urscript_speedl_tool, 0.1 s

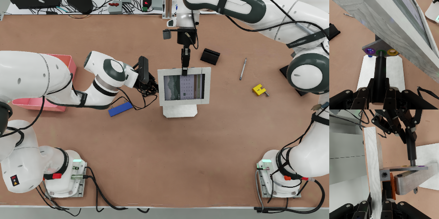R 83 721 443, -2 69 -72, 5 72 69, 18. L -29 852 430, 73 68 0, 6 -6 -100, 22. Camera 1036, 0 93 36, 100 0 0

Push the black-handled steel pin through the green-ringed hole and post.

speedl(in_tool([0.000, 0.000, 0.000, 0.00, 0.00, 0.00]), a=5) # right
rq_move(255) # right
speedl(in_tool([0.000, 0.000, -0.005, 0.00, 0.00, 0.00]), a=5) # left
rq_move(254) # left
